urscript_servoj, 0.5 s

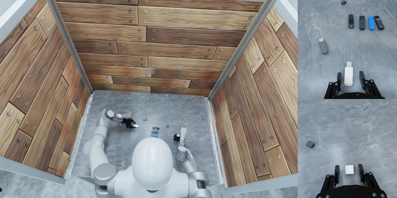R joints -15 25 -19 -110 40 30 -37, 424 -228 34, 77 -8 -64, -10 -99 0, 39. L joints -52 27 64 -31 -25 -18 -72, 499 163 39, 3 -77 -64, -100 -4 0, 38. Camera -88 34 1356, 55 1 -84, 5 -100 3
servoj([-0.2614, 0.4321, -0.3375, -1.9125, 0.7056, 0.5160, -0.6431]) # right
rq_move(115) # right
servoj([-0.9162, 0.4701, 1.1223, -0.5403, -0.4401, -0.3059, -1.2583]) # left
rq_move(119) # left

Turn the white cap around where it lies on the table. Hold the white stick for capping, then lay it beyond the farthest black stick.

servoj([-0.2366, 0.4240, -0.3448, -1.8625, 0.6964, 0.4976, -0.6224]) # right
rq_move(119) # right
servoj([-0.9417, 0.3820, 1.1313, -0.3747, -0.4346, -0.3905, -1.2843]) # left
